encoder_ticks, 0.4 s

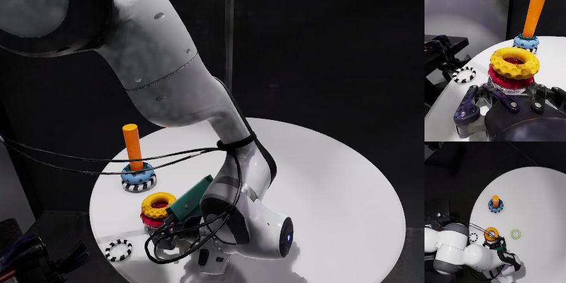R joints -18 54 -8 -104 54 96 16, 457 -8 12, -19 90 -40, 98 20 -2, 83. Camera 184 -485 537, 60 64 -48, 72 -69 -1
1848,2668,1962,868,2657,3140,2233,83

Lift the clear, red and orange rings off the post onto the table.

1849,2669,1966,868,2663,3148,2229,63
